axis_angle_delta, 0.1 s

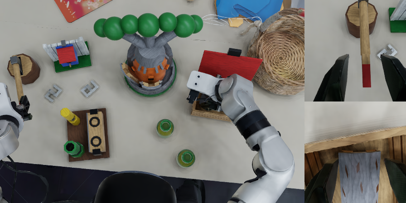R 341 -147 25, 14 25 -96, 95 -30 6, 54. L 275 334 116, 67 22 -71, 31 -95 0, 37. Camera 96 -14 917, 24 2 -97, 7 -100 0

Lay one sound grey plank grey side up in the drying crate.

right position: -0.1 0.1 -0.1; rotation: 0.59 0.17 0.79 0.9; gripper: 5.5
left position: 0.0 0.0 0.0; rotation: 0.60 0.32 -0.73 0.1; gripper: 3.8
